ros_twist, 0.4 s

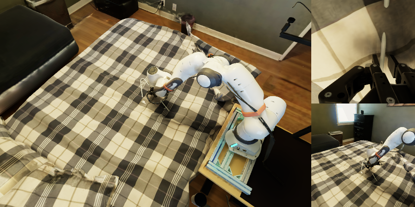R 688 -56 27, 3 -12 -99, 35 93 -11, 22. Camera 228 586 1203, 29 -41 -86, -81 -58 0

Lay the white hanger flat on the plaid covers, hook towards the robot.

twist: {linear: {x: 0.000, y: 0.006, z: -0.001}, angular: {x: 0.00, y: 0.00, z: 0.10}}
gripper: {position: 0.016}
